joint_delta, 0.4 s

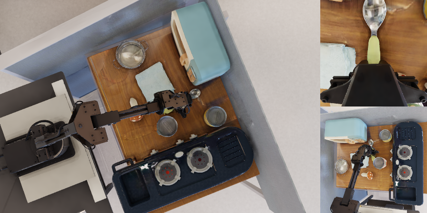R joints -4 40 -12 1 64 -17, 407 -27 28, -5 0 -100, 20 -98 -1, 20. Camera 329 -81 1008, 3 7 -100, 94 -35 1

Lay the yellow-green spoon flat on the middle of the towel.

R501470478502536500480
